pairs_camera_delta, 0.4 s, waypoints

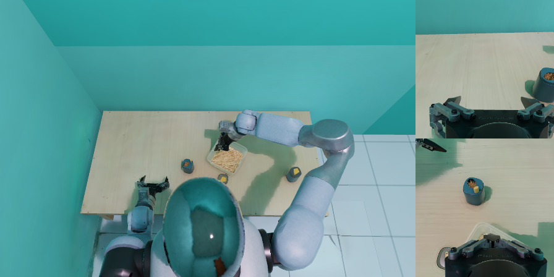R 37 57 1313, -41 42 81, 1 -89 46, 1. L -251 182 1304, 3 -44 90, 100 4 -1, 104. Camera 1335, -2 -45 -89

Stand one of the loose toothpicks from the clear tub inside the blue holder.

R: position x=-76 y=+6 z=-31 rotation rx=+6.2 ry=-16.1 rz=+21.5 grip=-1
